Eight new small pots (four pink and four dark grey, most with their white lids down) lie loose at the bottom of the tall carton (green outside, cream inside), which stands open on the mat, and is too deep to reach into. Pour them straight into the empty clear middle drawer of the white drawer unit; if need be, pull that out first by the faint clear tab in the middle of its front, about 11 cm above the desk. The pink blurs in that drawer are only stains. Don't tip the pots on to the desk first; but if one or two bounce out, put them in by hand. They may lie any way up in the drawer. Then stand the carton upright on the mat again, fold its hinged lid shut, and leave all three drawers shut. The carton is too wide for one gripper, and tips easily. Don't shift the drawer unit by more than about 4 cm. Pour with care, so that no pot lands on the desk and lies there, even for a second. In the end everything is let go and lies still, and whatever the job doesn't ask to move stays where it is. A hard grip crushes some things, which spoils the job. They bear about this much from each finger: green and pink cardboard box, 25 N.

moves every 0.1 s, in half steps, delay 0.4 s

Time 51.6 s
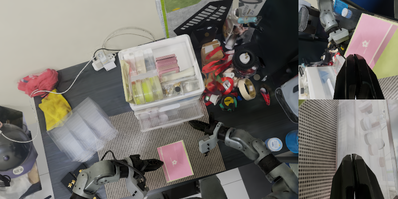C577 R524723279419545537487424563000e587686226 L500692244588547509462580454000e440672200

R503496511
R503494511
R503496511
R503496511
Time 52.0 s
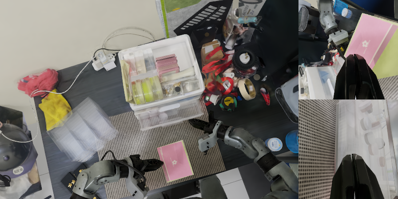C577 R524723280419545537487424564000e587686227 L500692244588547509462580454000e440672200

R504496509
R502496507
R503496505
R501496504
R499496502
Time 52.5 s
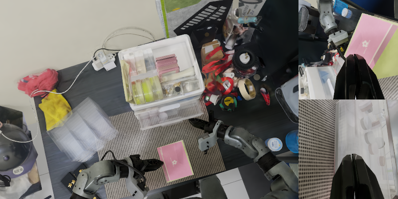C577 R524723280419545538487424563000e587686227 L500692244588547509462580454000e440672200

hold
hold
hold
hold
